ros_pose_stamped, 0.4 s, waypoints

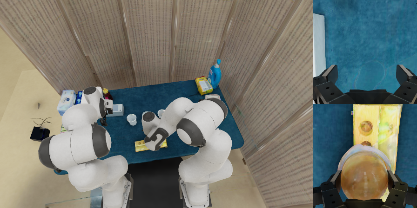R 285 22 54, 0 1 -100, -99 -14 0, 62. L 396 332 172, 0 0 -100, -99 -12 0, 85. Camera -197 -31 1209, 56 0 -83, -3 -100 -3
right_pose: {position: {x: 0.2855, y: 0.0221, z: 0.0542}, orientation: {x: -0.754, y: 0.657, z: 0.002, w: 0.004}}
right_gripper: {position: 0.0622}
left_pose: {position: {x: 0.3962, y: 0.3320, z: 0.1719}, orientation: {x: -0.748, y: 0.663, z: 0.000, w: 0.000}}
left_gripper: {position: 0.0850}

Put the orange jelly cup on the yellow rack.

right_pose: {position: {x: 0.2846, y: 0.0223, z: 0.0641}, orientation: {x: -0.751, y: 0.660, z: 0.000, w: 0.001}}
right_gripper: {position: 0.0850}
left_pose: {position: {x: 0.3970, y: 0.3320, z: 0.1718}, orientation: {x: -0.748, y: 0.664, z: 0.003, w: -0.002}}
